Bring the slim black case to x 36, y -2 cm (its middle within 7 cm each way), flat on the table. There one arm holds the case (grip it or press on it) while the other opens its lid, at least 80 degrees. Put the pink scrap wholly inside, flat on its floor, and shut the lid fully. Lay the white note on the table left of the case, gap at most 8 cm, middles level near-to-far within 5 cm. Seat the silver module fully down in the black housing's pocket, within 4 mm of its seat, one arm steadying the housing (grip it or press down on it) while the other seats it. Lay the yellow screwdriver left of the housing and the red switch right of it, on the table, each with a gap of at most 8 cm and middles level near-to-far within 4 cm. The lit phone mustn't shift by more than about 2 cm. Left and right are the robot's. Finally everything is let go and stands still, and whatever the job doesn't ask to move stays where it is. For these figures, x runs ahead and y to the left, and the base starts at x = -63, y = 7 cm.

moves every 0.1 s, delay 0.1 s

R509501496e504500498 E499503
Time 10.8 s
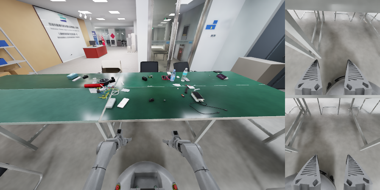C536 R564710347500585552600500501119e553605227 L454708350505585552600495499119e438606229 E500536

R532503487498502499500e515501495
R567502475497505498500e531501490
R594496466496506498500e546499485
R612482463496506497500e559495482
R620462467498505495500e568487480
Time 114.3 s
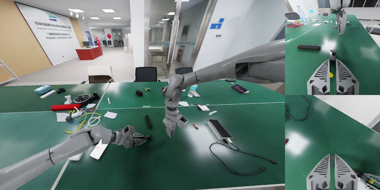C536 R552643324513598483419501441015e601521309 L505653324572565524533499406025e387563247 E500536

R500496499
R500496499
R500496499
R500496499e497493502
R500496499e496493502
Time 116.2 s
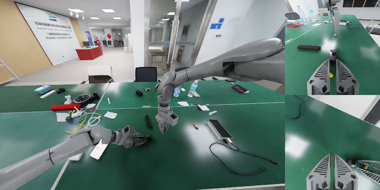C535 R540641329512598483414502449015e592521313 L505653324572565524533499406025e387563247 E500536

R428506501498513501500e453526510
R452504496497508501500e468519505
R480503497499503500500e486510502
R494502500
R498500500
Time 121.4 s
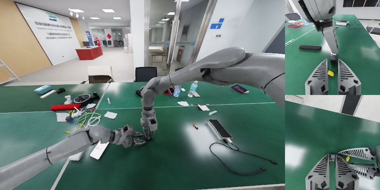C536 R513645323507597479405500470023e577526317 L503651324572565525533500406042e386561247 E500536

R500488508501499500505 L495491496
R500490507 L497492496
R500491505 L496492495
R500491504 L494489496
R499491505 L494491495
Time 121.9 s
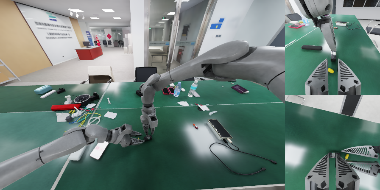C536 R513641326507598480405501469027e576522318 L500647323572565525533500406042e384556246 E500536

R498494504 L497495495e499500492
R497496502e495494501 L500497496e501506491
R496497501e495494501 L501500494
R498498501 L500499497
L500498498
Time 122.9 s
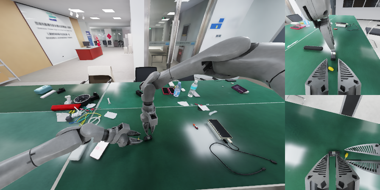C536 R513639327507598480405500469027e575520318 L497644322572565525533500406042e383555241 E500536

L500498498
L500498498
L501499498
L502499498e501504497
L502499498e501504497
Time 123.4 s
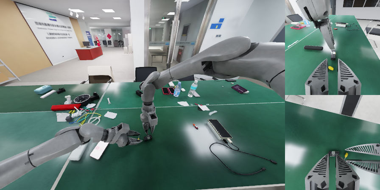C536 R513639327507598480405500469027e575520318 L497643321572565525533500406042e383555240 E500536

L501500499
hold
hold
L499500504500499500500e500501501
L494501517499495500500e500501505
L486502533498490500500e501500511
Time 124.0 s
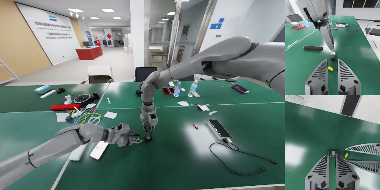C536 R513639327507598480405500469027e575520318 L497643322572565525534499406042e383555241 E500536

L477502549497485502500e501499517
L467503559496481503500e501497522
L459502566496479504500e501494525
L451501567495478505500e501492528
L444497566495478507500e501489529
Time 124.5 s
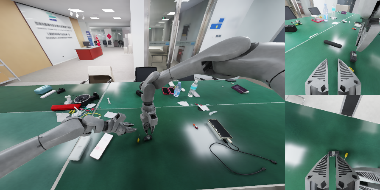C536 R513639327507598480405500469027e575520318 L485646344561569538558493419042e384554248 E500536

L439494560494478508500e501485529
L438490552494479508500e501482528
L438485543494481508500e501480526
L441480534493483508500e501479523
L446477526494485508500e501478521
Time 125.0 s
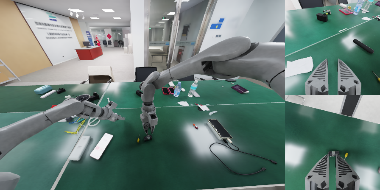C536 R513639327507598480405500469027e575520318 L453645369533583546587493451042e384546263 E500536

L454473519495488507500e501478517
L461473513495490506500e501480514
L469476509496493505500e501483511
L477479507498495504500e500487507
L486486505499497502500e500492504
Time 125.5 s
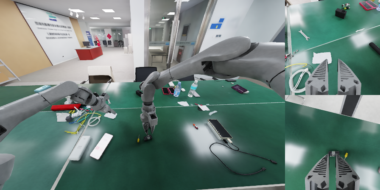C536 R513639327507598480405500469027e575520318 L433635375515590541595498469042e384537270 E500536

L495495503e500497502
hold
hold
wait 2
R502500502e502501500
R507501508501500501500e509502499
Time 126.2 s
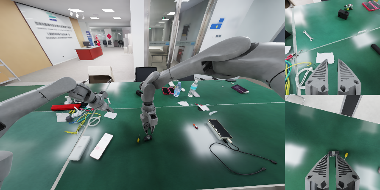C536 R513639327507598480405500469027e575520318 L430632376514590541595499470042e384535271 E500536

R515501516503500503500e520503497
R523501522504499505500e530505494
R531501526505499506500e538507490
R540502529506500506500e544509486
R550502530506501506500e548510480
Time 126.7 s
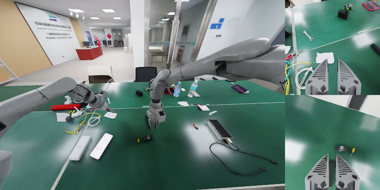C536 R524639338501599487406496467027e589522314 L431633376514590541595499470042e385535271 E500536

R559503528507501505500e550511474
R567504525508501503500e551512468
R574504520508502502500e550513463
R581504514508503500500e547513458
R585505507507503498500e542513455
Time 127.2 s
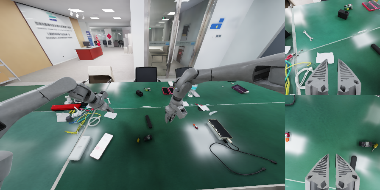C536 R558640353495600502406496467027e613527299 L431633376514590541595499470042e385535271 E500536

R585505500506504497500e536513453
R584505493505505496500e531511453
R579504488504505495500e525510455
R569502486503504495500e519508460
R558503484502504496500e514507466
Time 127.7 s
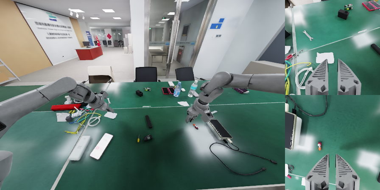C536 R600642352503599513404507473027e629532278 L431633376514590541595499470042e385535271 E500536

R543502487502503496500e509505473
R526501491501502497500e505503484
R510500497e502501494
R503500501
hold
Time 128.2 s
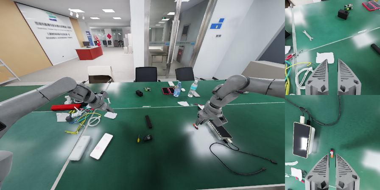C536 R615642347508599514403511477027e633533268 L431633376514590541595499470042e385535271 E500536

hold
hold
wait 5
R500505501 L500505501
R500510501500501501500 L500510502
R500514502 L501513503500499500500
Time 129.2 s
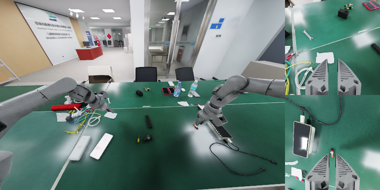C536 R615643348509599515404512476027e633534268 L430633376514590541595499470042e385535271 E500536

R501516501500502500500 L502514504
R501513499 L501510503501498500500
R502512497 L501510503
R501513498499501500500 L502513503
R501511498e499496504 L501510503
